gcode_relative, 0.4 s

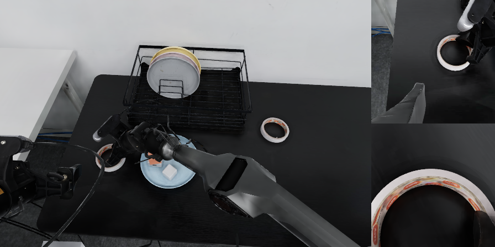R 350 260 18, 29 56 -78, 88 -48 -1, 10. L 169 295 259, 64 -2 -77, -3 -100 0, 98. Camera 12 26 671, 56 2 -83, 4 -100 0

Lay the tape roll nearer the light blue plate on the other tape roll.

T1 G91 G1 X0.8 Y-24.1 Z46.8 A-1.1 B1.4 C-3.0 S0.0
T2 G91 G1 X0.0 Y0.0 Z0.0 A0.0 B0.0 C0.0 S99.2
